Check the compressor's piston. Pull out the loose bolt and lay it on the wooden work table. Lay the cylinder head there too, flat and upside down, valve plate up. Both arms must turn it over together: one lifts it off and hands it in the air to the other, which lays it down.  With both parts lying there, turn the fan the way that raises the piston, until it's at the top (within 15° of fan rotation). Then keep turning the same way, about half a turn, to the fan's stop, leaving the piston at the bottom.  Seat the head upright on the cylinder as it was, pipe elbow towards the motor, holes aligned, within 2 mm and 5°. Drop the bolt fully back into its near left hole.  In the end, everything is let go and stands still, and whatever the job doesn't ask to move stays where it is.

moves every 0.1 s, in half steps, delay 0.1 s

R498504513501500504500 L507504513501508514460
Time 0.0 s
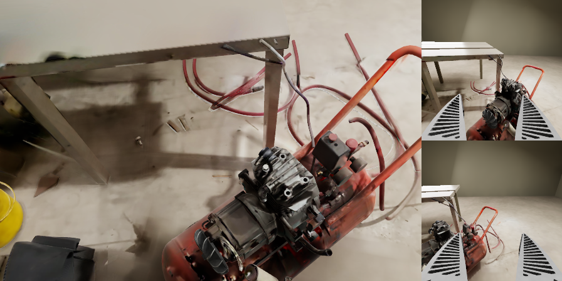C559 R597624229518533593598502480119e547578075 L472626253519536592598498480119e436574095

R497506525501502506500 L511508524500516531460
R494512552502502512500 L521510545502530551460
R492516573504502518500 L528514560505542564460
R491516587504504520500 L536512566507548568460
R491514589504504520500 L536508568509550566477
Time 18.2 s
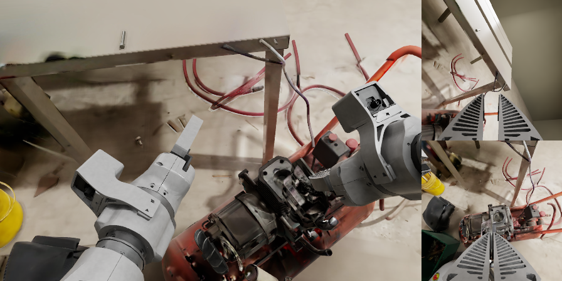C559 R531637310474592530585507553004e590562221 L482624327523541588548416526030e477622178

R493478497518450478497e539442502 L537510442497496474500e482512422
R495474503522450479496e552438496 L533512440495496474500e478508421
R496466511529450482496 L529514441495496476500
R495470507529450482496 L533512440495498476500
R496480499527452482496 L539508441495498474500e485496425
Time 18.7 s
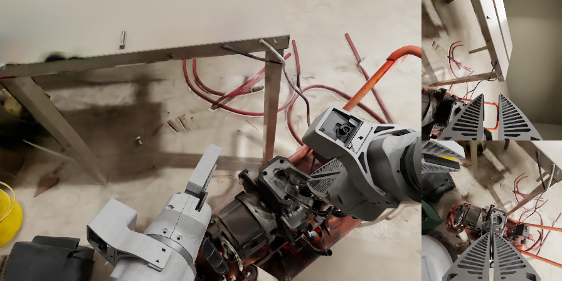C559 R530635309478591535555482581004e598552220 L491624314529537588529409529030e475624162

R496480499529452482496 L535508442495498474500e481494424
R495480495534454485496 L531510443493498475500
R495478493536458489497 L536508446495498476500
R494480491541462492497 L538504454496498478500e488486439
R496480489546464493497 L535506458495498483500e482488449
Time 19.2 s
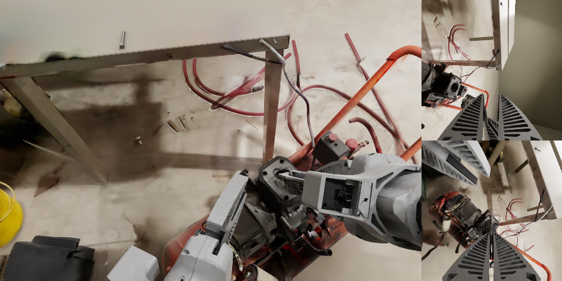C559 R529632308474582551515451586004e613548213 L502623301536532588507406532030e473622146

R495480483547466499496 L535506469496500489500
R492478481548470505496 L536504475498500492500
R492480479549474511496e569550417 L538498484e482496481
R493486475548474515496e560560413 L537500491e470502492
R498496472540478517496 L531504494
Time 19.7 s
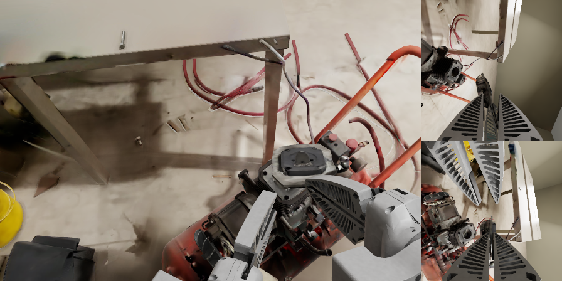C559 R527626304453548574494415552004e631555196 L512623295538531587499406534030e470620139

R499498474534484518496 L532504496
R499494486525490513496 L524502497e473506505
R502504489514494507496 L516500497e457508511
R501500496507496503496 L506502499
L504500499
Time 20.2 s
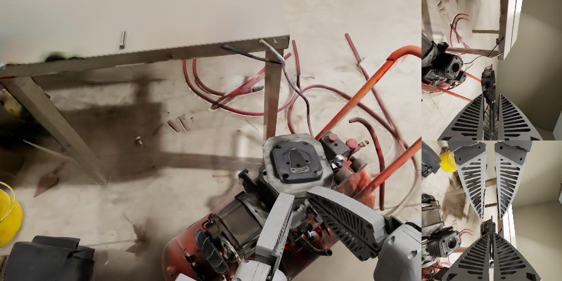C559 R527625301443530576498406535004e636563186 L517624295537531587499406534030e466621139

L504498499
L504496499
L504496499
L504496499
R500496500 L504498499
R498496502
hold
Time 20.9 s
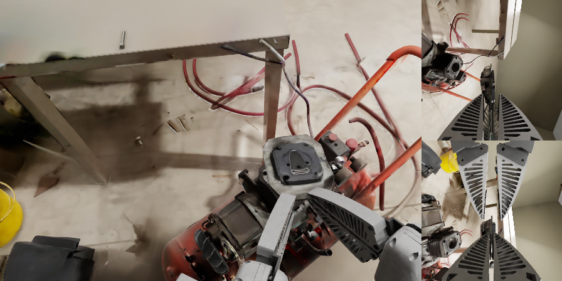C559 R527626300442529576498406535004e636563186 L517624295538531587500406534030e465621140

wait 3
L503502505499498496500
L508504511
L509504516499498496500e474510524
L507504517e461512530
L505504515502498500500
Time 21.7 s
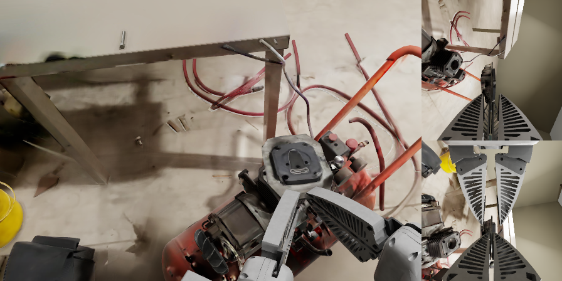C559 R527625300442529576498406535004e636563186 L519625297538531587496406535030e463622142

L507502513
L504502509e474506522
L502500510500498500500e466506525
L500502510
L502502510500498500500
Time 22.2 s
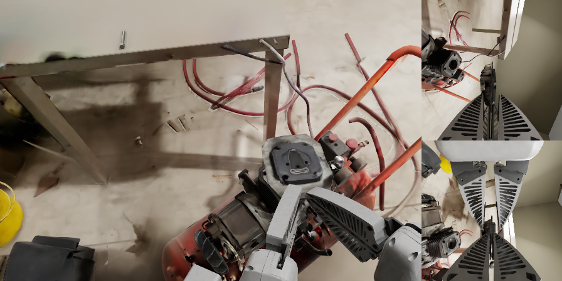C559 R527625300442529576498406535004e636563186 L521626299537530588495406534030e458623147

L504500507
L501498506e486502511
L499498504e484502509
L498500502502500500471
L498500502502500500471
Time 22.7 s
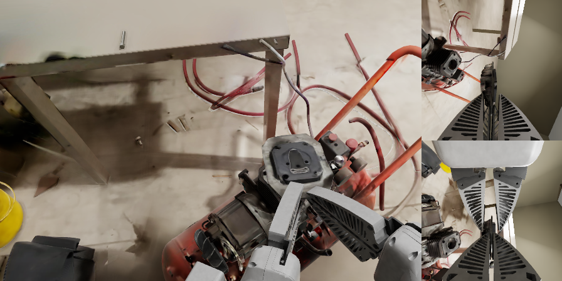C559 R527625300442529576498406535004e636563186 L521626300536530588494406534020e456623148

L498502500500500500491
hold
hold
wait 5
R502500498500500500524
R502500498500500500524
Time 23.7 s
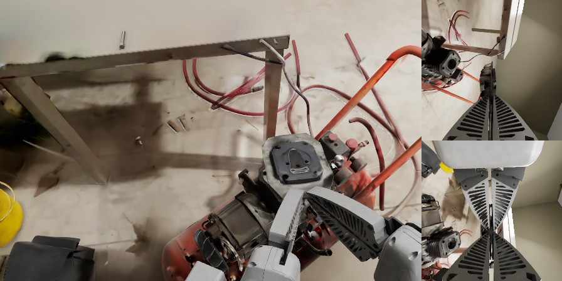C559 R527625300442529576498406534007e636563186 L521626300537529588494406534004e456623148

R502502498500500500517
R502504498 L500492502
R502506498 L500492502
R500506498 L500492502
R500506498 L500494502
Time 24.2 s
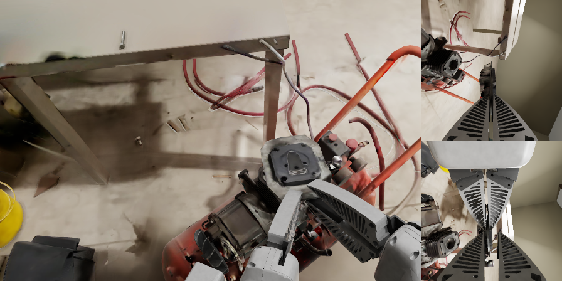C559 R527624301442529576499406534026e636563185 L521626300536530588494406534004e456623148

R506502491 L500496502
R513496481
R524490469 L494496509502498500497
R531486463 L487496519
R527488470 L473498540504496501497e486506533
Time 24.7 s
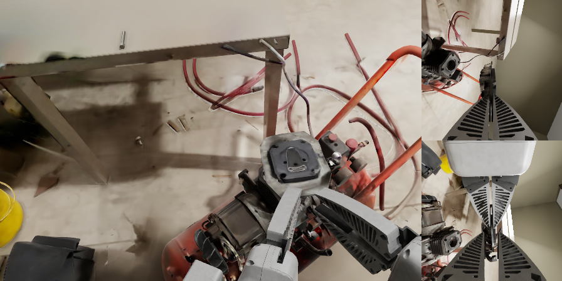C559 R531623295442529576498406534026e639562181 L520625302536529589493406533004e455623150

R518490478 L466496554505494503497e484506544
R511494486 L472496542505494503497
R505498493 L474494544505496503497
L466496554507494503497
R497504496 L461490561509494504497
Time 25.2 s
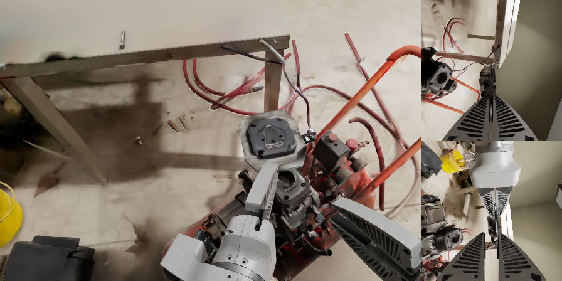C559 R534621292442528577499406534026e641560175 L512625313531526592494405529004e454624157

R497504496 L481494536
L479494539504496501497
L469494551504494501497
L459492561507494503497
L477492539505496503497
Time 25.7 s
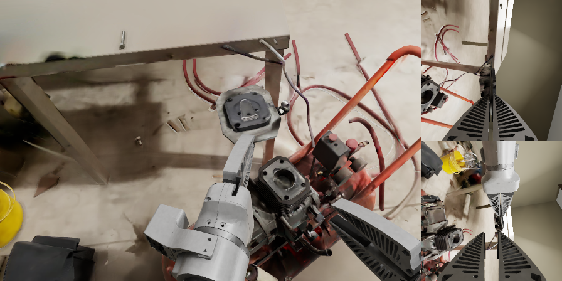C559 R533622292442529577499406534026e641560175 L503623325526522594494403524004e453625166

L479494539505496503497
L470494553507494503497
L458492563507494503497
L477494539
L477492539505496503497
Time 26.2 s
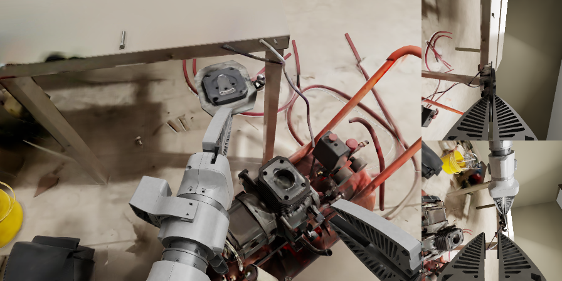C559 R533622292442529576499406534026e641560175 L495622337521518596495402519004e452624175

L469494551507494503497
L457492562507492505497
L473494540505496503497
L473492540505496503497
L465494552505494503497
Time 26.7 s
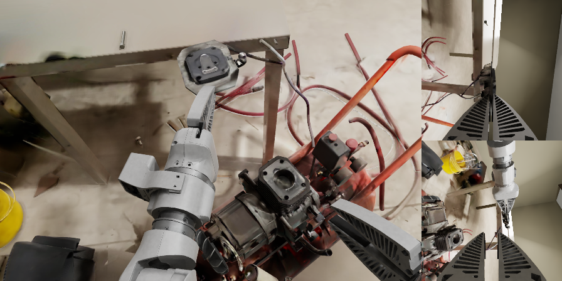C559 R533622292442529576499406534026e641560175 L488620348516514598496401515004e451623183

L459490561507492503497
L475492540505496503497
L473494540503496504497
L464494554505494505497e506486542
L458490563507492505497e508482549
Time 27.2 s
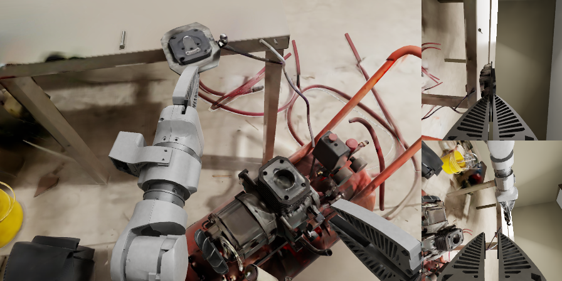C559 R533622292442529576499406534026e641560175 L480620360511510599497401511004e450620192

L483492538504496501497
L483494540504496501497
L472500556505494503497
L470500555503494504497
L477502558503496504497
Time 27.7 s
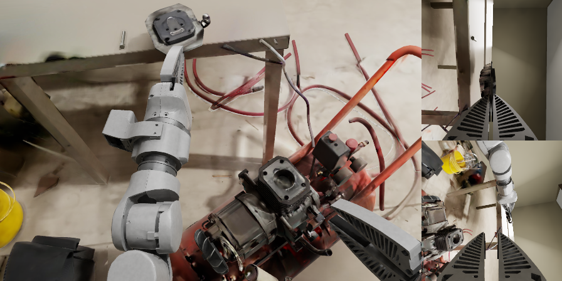C559 R533622292442529576498406534026e641560175 L473619373506506600498400506004e452615203

L481508567
L487504547502498502497
L496504544
L501516547
L504514542
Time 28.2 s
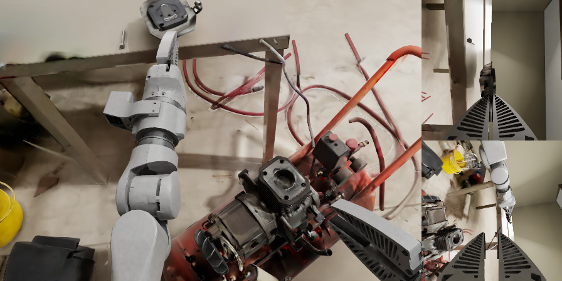C559 R533622292442529576498406534026e641560175 L470622385504505600498400505004e452607215

L507508533
L507512527
L507512523
L507504515
L507504507
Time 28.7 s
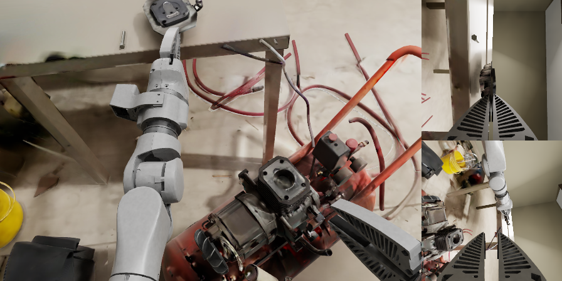C559 R533622292442529576498406534026e641560175 L469626392503505600498400505004e453599225

L507510503
L506514501
L506508501
L506506501
L506508501
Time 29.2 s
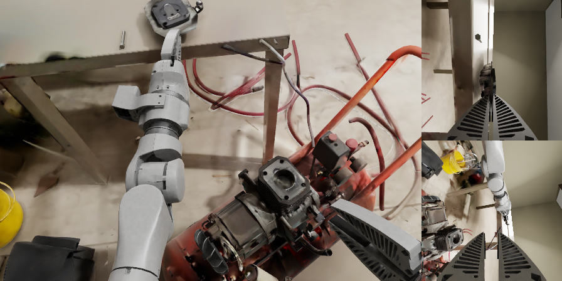C559 R533622292442529576498406534026e641560175 L469628393503504600498400505004e453596228

L506508501
L506508501
L508510500
L508510498
L506508499
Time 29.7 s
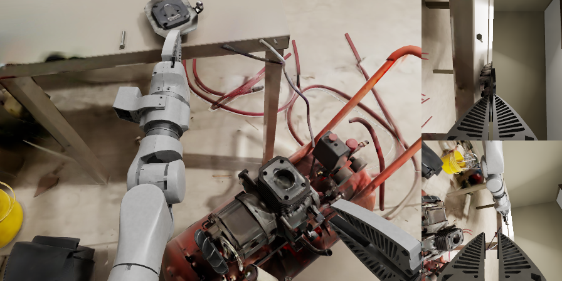C559 R533622292442529576498406534026e641560175 L470629393503504600498400504004e453594229

L506508499
L506508499
L506508499
L506508499
L506506499
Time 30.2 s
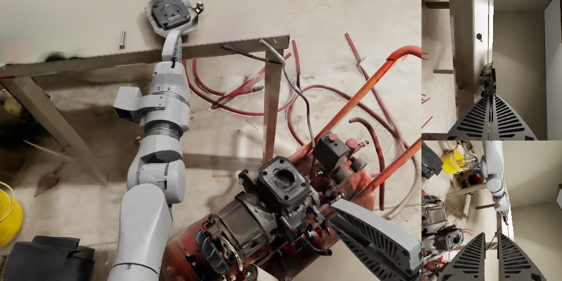C559 R533622292442529576498406534026e641560175 L470629393504504600499400504004e453594229

L504506499
L502504500
hold
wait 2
L500502500500500500525
L500502500500500500525
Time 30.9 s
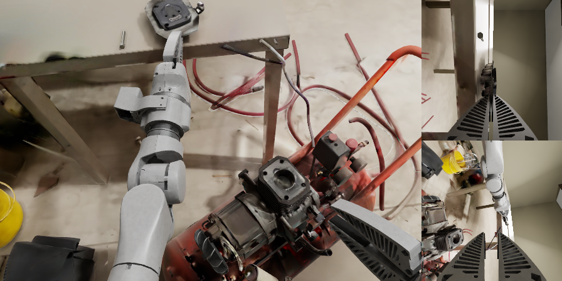C559 R533622292442529576498406534026e641560175 L470630393504504600499400504007e453594229

L498498500500500500517
L498496500
hold
hold
hold
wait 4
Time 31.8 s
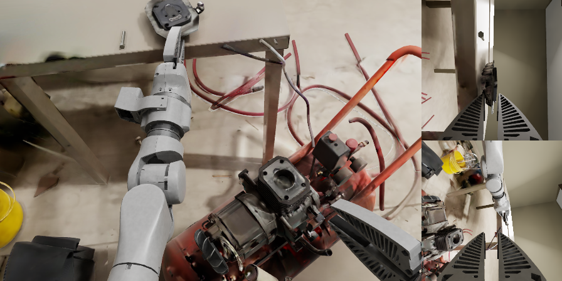C559 R533622292442529576498406534026e641560175 L471630393504504600499400504027e453594229

L499500494
L500500488
L499504474
L497506466
L494508448
L493506434
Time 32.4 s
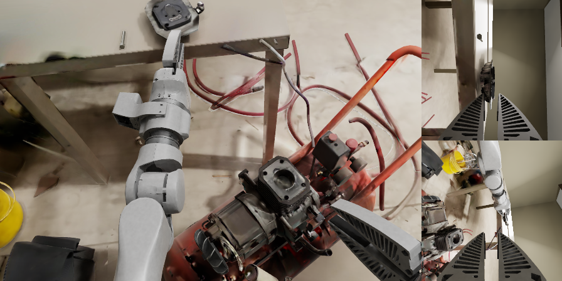C559 R533622292442529576498406534026e641560175 L471629388505504600500400504027e452603220

L496522417493502507500
L498538407487504515500
L502564396477512529473
L502584387469520541473
L503592383466526545493
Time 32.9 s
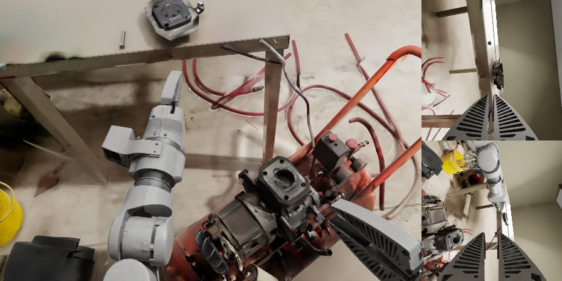C559 R533622292442529576498406534026e641560175 L471637366509517598515402515004e445616199

L505592383467530547500e433502428
L506590385469534547500e433492442
L504590385470534543500
L501590384471538540500
L502588385473540540500
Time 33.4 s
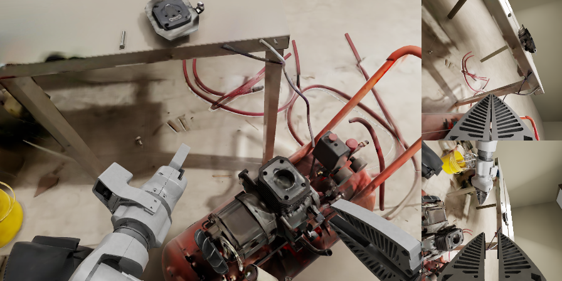C559 R533622292442529576498406534026e641560175 L473660337522550584558424530000e428615184

L498588386473544538500
L504588385473546536500
L500586386474548534500
L502584385476550531500
L498586386477552527500
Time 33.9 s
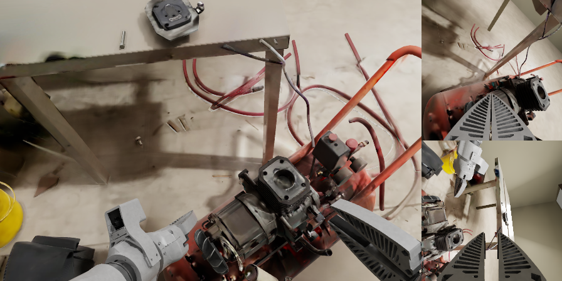C559 R533622292442529576498406534026e641560175 L475682307532575558587453514000e413604184

L499582390478554525500
L495576411482546520500
L499570433484540513500
L507560472491524508500
L511550506497510505500
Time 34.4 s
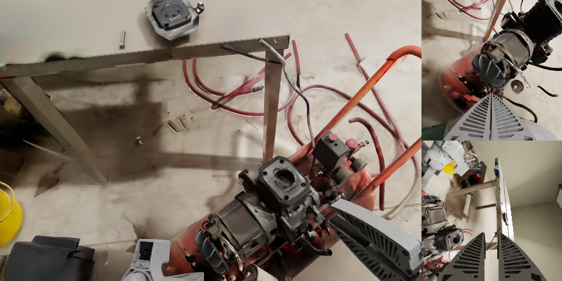C559 R533622292442529576498406534026e641560175 L477704282536589528593468482000e409595193

L518536517
L516524521
L511510516
L506500509
L501496506
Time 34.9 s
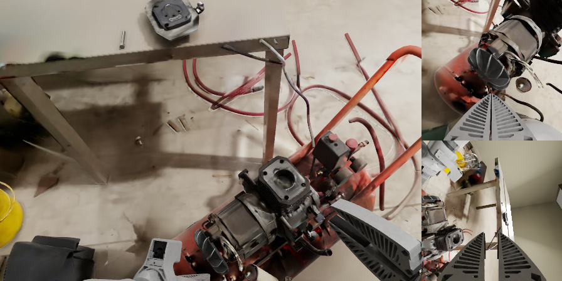C559 R533622292442529576498406534026e641560175 L479712283536590526593469480000e413597198

L501498506
L501498506
L501498504
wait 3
L505498505
L508496511
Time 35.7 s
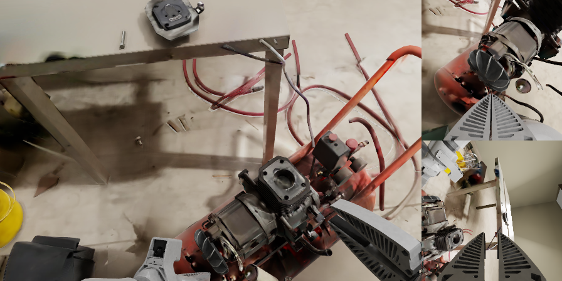C559 R533622292442529576498406534026e641560175 L479712284536589527593468480000e413597198

L511498512
L510500510
L510500508
L507500507
L504492509
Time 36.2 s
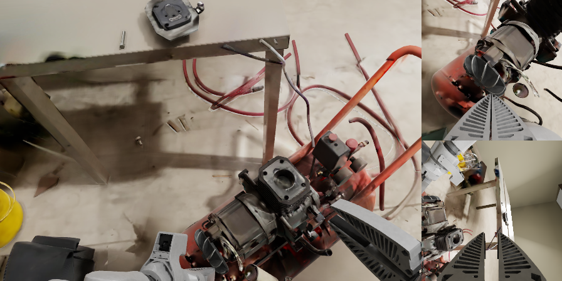C559 R533622292442529576498406534026e641560175 L482712287536590526593469480000e415597201

L503482514
L498472521
L493464526
L491466528
L491470528
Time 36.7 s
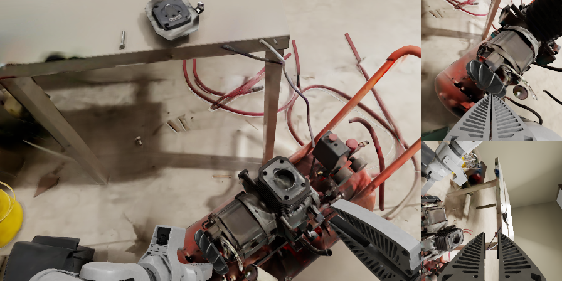C559 R533622292442529576498406534026e641560175 L480708289535590526593470480000e415596202

L496480521e493480514
L502486512e493486507
L504490509
L505492507
L505492507
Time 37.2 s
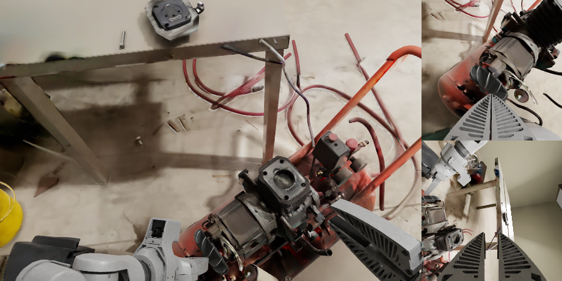C559 R533622292442529576498406534026e641560175 L479706291535590526593470480000e414594205

L505492507
L507492507
L507494505
L507494505
L507494505
L507494505
L507494505
L507494505
L507494505
L507494505
L507494505
L500490512
L494486522
L489488529
L486492531
L486496533
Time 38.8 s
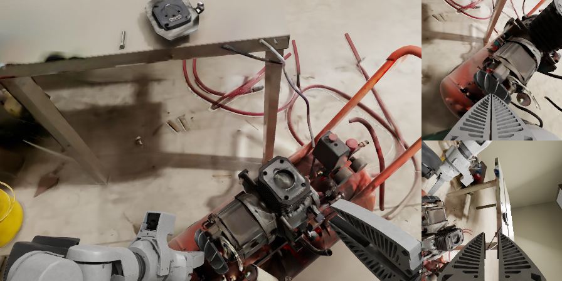C559 R533622292442529576498406534026e641560175 L476705295536590526593469480000e414592207

L484500534
L484506534
L486510531
L492506522
L495506517
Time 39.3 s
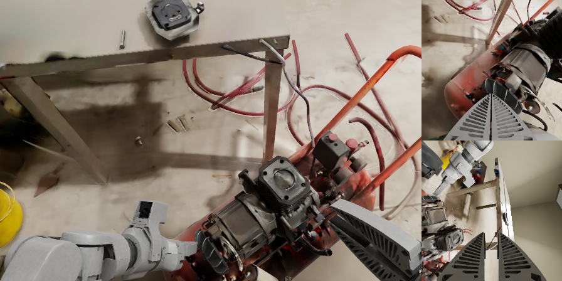C559 R533622292442529576498406534026e641560175 L472707301536590526593469480000e417589213

L495510517
L497512515
L498508513
L500506510
L502506508
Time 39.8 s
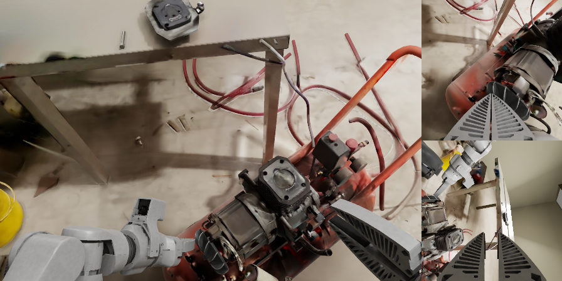C559 R533622292442529576498406534026e641560175 L470711303536590526593469480000e419589215

L502506508
L502508508
L502508508
L503504505
L505500505
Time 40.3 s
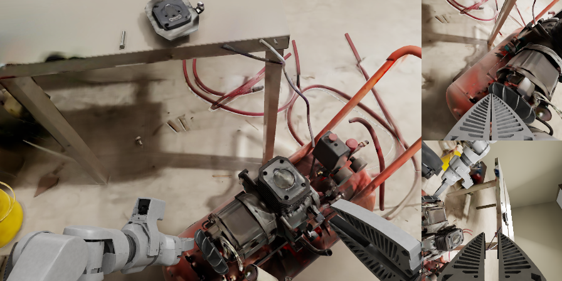C559 R533622292442529576498406534026e641560175 L469712304536590526593469480000e420589217

L505500503
L505498503
L505498503
L505498503
L505498503
L505498503
L505498503
L505498503
L505498503
L505498503
L505498503
L505498503
L503510505
L503524505
L507530503
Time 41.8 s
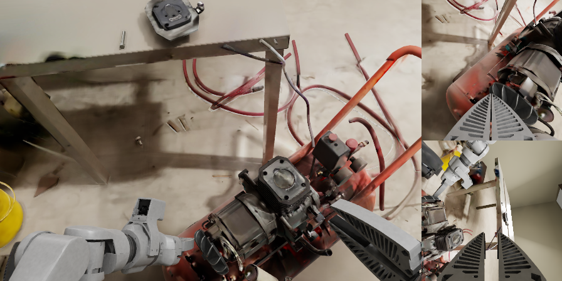C559 R533622292442529576498406534026e641560175 L469714304536590526593469480000e421589217

L508532498
L513532493
L516532489
L521528482
L524526477
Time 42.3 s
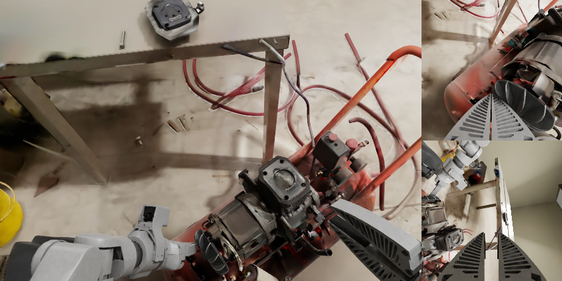C559 R533622292442529576498406534026e641560175 L470722303535590527593469480000e425591218

L529522472
L531516469
L534510467
L536506464
L536498464
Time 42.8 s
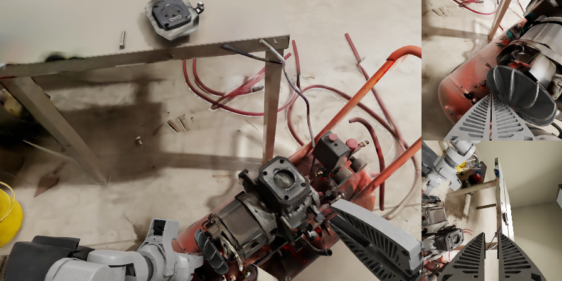C559 R533622292442529576498406534026e641560175 L474727297534590527593470480000e424595214

L536490464
L532484467
L531480471
L530474476
L528468478
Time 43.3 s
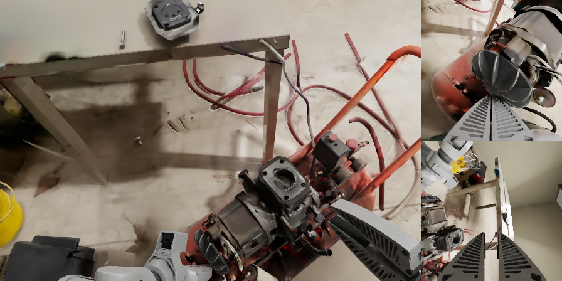C559 R533622292442529576498406534026e641560175 L479724290534590527593470480000e420598207

L523468483
L520470488e489508478
L517472493e492506481
L515476495
L516474497
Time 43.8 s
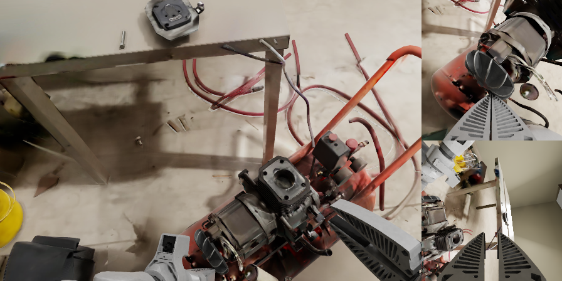C559 R533622292442529576498406534026e641560175 L481718287534590527593470480000e417598203

L514474497
L512474500
L509472502
L507474507
L506476509
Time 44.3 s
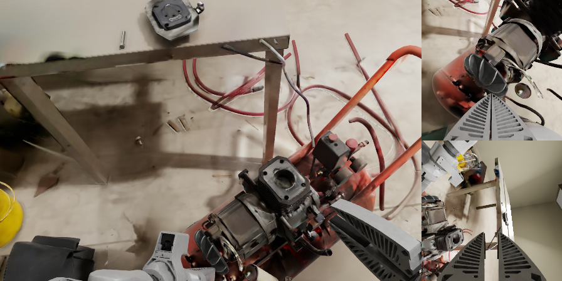C559 R533622292442529576498406534026e641560175 L482713287535590526593470480000e416598202

L505482507
L505488507
L507492507
L507492507
L507492507
L507492507
L507492507
L507492507
L507492507
L507492507
L507492507
L507492507
L507492507
L498492500
L491492494
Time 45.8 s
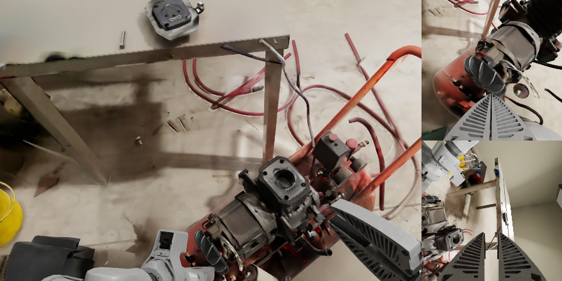C559 R533622292442529576498406534026e641560175 L482711287535590526593469480000e415597201

L479478488
L467466480
L464444495502494500500
L470424512504486499500
L480422545511468492528
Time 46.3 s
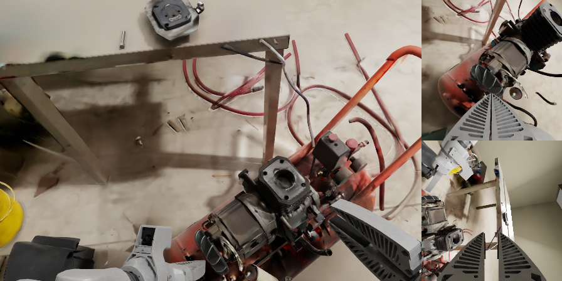C559 R533622292442529576498406534026e641560175 L477698290537587531593467483000e410595196

L488428574515452485528e500530451
L494434585518446478518e515542450
L494430591522446475500
L496430591523448471500
L496428595524450467500
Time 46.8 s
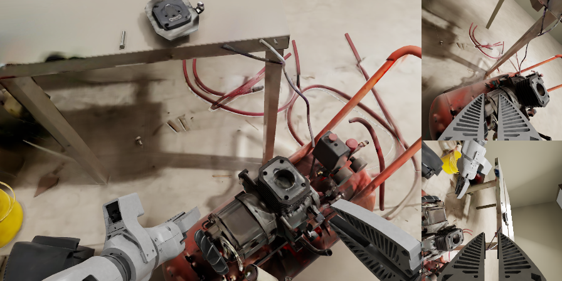C559 R533622292442529576498406534026e641560175 L474676313531573561585450515027e413603186

L493428597526452464500
L495424599525454462500
L494420603526458458500
L494418605530460455500
L492420606530462455500
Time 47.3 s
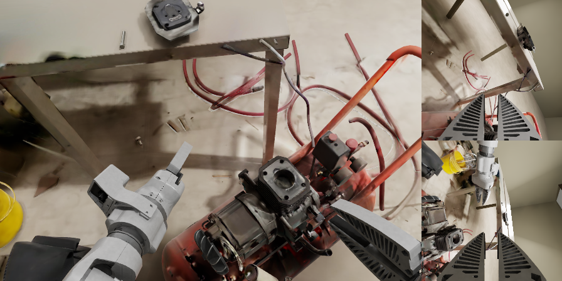C559 R533622292442529576498406534026e641560175 L472654340521545587553420529027e428614184

L496420605531466453500
L500422604531472453500
L498426602532476455500
L499440596525482462500e569482578
L504458591519488472500e554470585
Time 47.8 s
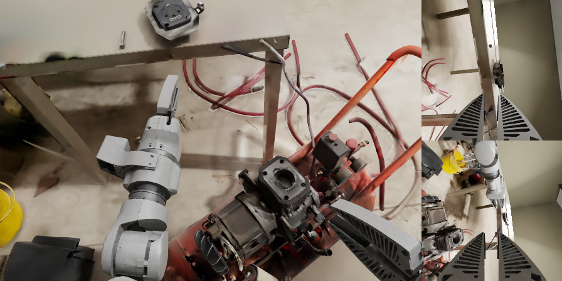C559 R533622292442529576498406534026e641560175 L469634366507511599510401511027e447617197

L512474583511496484500
L511488577503500493500
L506494560
L505494544
L504498522
